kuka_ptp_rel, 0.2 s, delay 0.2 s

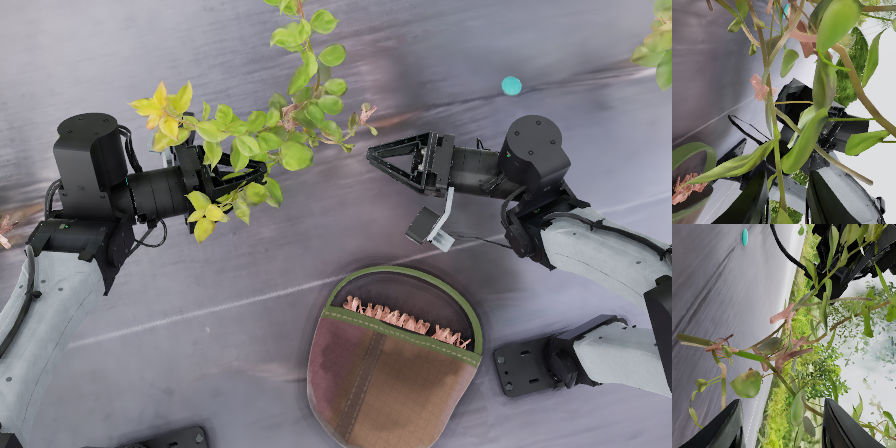R joints 12 88 25 50 -52 -108, 313 -105 135, 41 90 -14, -6 18 98, 40. L joints -18 97 56 -1 63 -71, 322 51 162, 5 -95 -30, 36 -27 89, 21. Camera 135 -2 828, 16 -4 -99, -24 -97 0

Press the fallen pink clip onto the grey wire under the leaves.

R: PTP_REL {A1 -0.05, A2 -0.11, A3 -0.01, A4 -0.37, A5 0.22, A6 0.01}
R: GRIP(39.8)
L: PTP_REL {A1 -0.32, A2 0.24, A3 -1.14, A4 1.93, A5 -0.29, A6 -0.56}
L: GRIP(17.2)
